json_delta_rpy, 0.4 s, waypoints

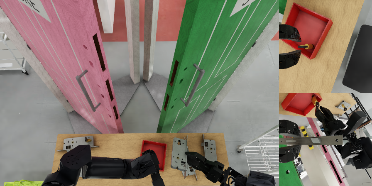R 340 -226 86, 56 82 -9, 42 -19 89, 20. L 348 -37 -66, 19 7 -98, -30 95 1, 25. Camera 149 -3 1148, 44 -1 -90, -4 -100 0

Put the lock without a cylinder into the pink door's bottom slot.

{"right": {"position": {"x": 0.3, "y": 0.0, "z": 0.0}, "grip": 0.00}, "left": {"position": {"x": 28.2, "y": 44.0, "z": 84.8}, "rotation": {"roll": -15.2, "pitch": 4.1, "yaw": 12.8}}}
